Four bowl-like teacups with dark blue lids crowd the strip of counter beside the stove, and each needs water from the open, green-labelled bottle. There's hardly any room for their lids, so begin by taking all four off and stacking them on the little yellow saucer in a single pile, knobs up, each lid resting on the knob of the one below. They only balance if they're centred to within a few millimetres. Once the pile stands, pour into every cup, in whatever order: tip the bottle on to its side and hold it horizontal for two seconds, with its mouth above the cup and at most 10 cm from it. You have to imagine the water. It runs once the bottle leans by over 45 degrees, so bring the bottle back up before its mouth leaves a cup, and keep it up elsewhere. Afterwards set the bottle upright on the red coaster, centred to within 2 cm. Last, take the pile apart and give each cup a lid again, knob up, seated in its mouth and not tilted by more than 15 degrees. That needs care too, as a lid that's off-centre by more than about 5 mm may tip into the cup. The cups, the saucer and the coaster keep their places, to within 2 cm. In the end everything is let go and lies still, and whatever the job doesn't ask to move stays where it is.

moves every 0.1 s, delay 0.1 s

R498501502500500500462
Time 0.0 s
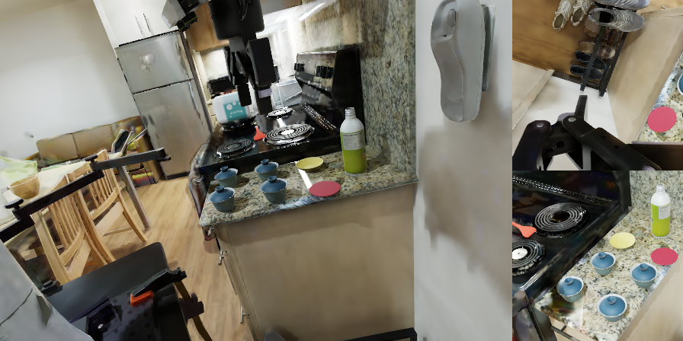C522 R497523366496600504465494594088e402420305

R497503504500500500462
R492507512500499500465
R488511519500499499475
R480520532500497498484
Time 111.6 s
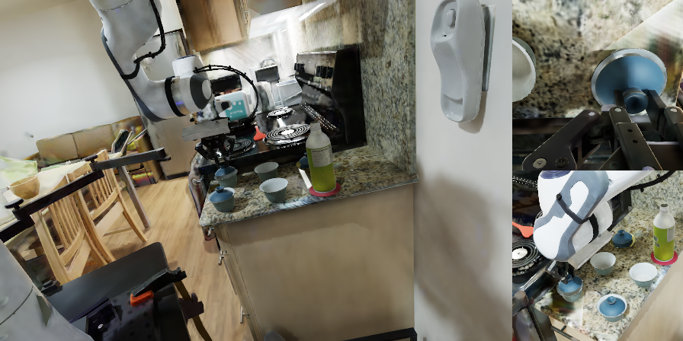C522 R456578463500599515400500503027e441447358

hold
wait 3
R499504502
R499507502
R499510503
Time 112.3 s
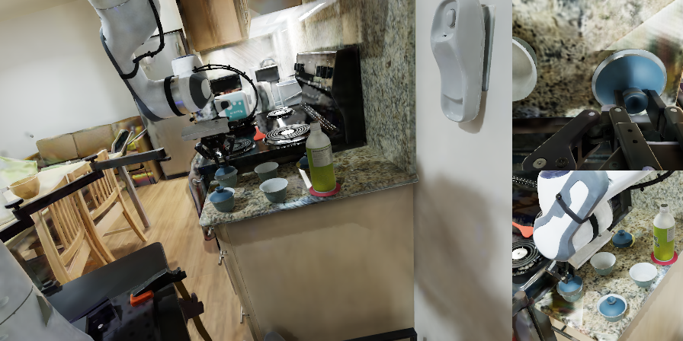C522 R456578462501599515400500503027e440447358

R499511503
R500511504
R500511504
R500509505
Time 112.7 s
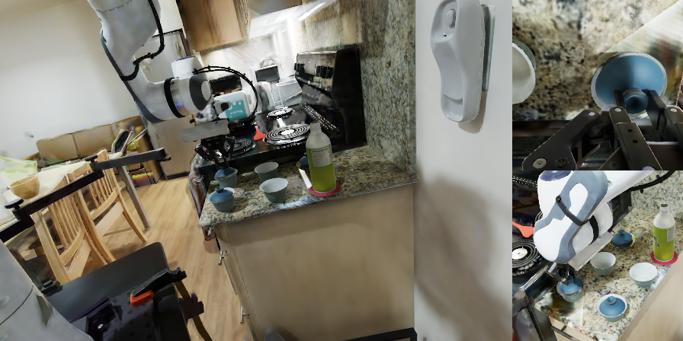C522 R456579462501599514400500503027e440447359

R500508505
R500507505
R500506505
R500506505
R500505505
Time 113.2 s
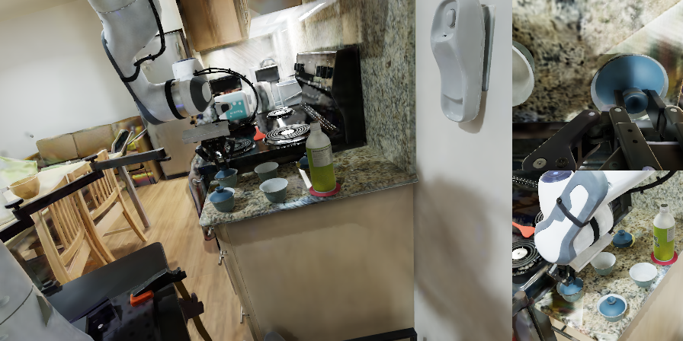C522 R456580462500599514400500502027e440448359

R501504505
R501502505
R501500504
R501499503
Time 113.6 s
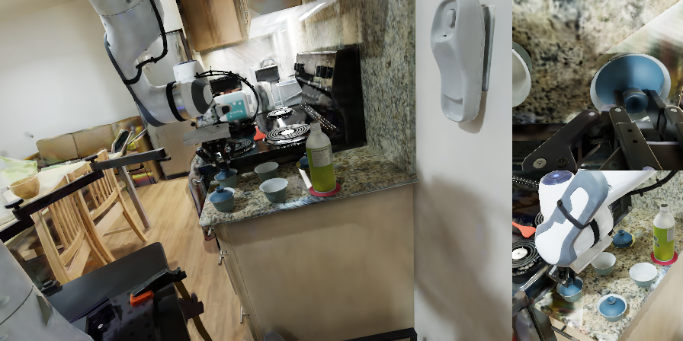C522 R456581463500599515400500503027e441449360

hold
hold
hold
hold
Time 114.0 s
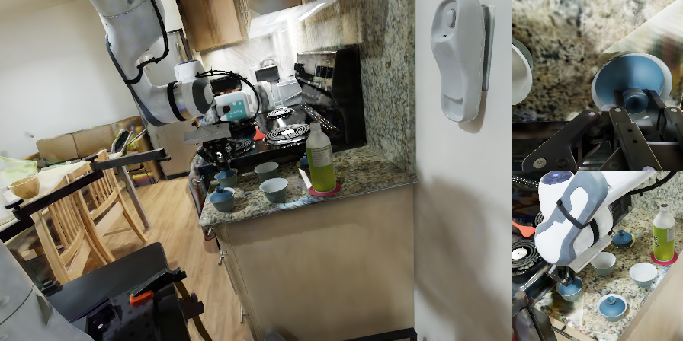C522 R456581463500599515400500503027e441449360

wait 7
R500500498499500500524
R500500499499500500524
R500500499500500500524
R500500500500500500515
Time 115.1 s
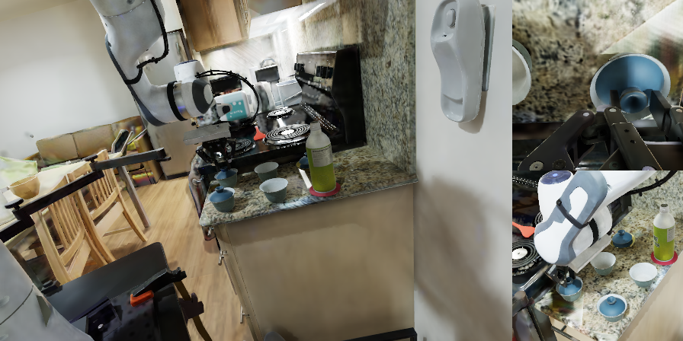C522 R456581463500599515400500503043e441449360

R500500499500500500507
hold
R500497499
R500494499
R504486498500502500500
R508478497500504500500
